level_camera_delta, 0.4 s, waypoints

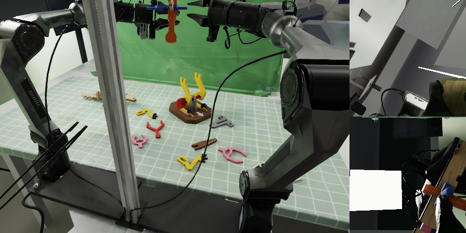R 51 80 675, -72 -2 70, -1 100 1, 23. L 1 117 769, 98 13 12, 6 -88 48, 24. Camera 531, 0 54 84, 100 0 0

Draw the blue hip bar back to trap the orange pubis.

R476500523503500495501 L500500500500500500476
